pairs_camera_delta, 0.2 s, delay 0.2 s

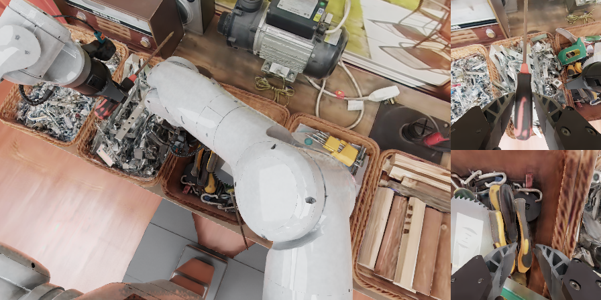R -68 -15 763, 10 41 91, -94 -25 22, 34. L -244 -130 657, 15 8 99, 82 56 -16, 29. Camera 779, 0 -29 -96

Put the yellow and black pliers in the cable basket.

R: position x=+2 y=+4 z=+9 rotation rx=-0.1 ry=+0.1 rz=+0.1 grip=-34 | L: position x=+0 y=+0 z=+0 grip=-29
